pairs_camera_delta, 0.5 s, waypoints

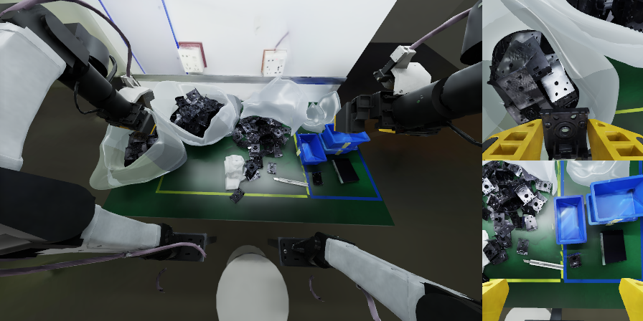R 280 -80 310, 0 2 100, 100 3 -1, 94. L -306 -99 416, -4 33 94, 97 22 -3, 36. Camera 536, -1 -48 -88

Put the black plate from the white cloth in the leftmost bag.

R: position x=+0 y=+0 z=+0 | L: position x=-39 y=+12 z=+22 rotation rx=-4.2 ry=+0.1 rz=-0.9 grip=-6
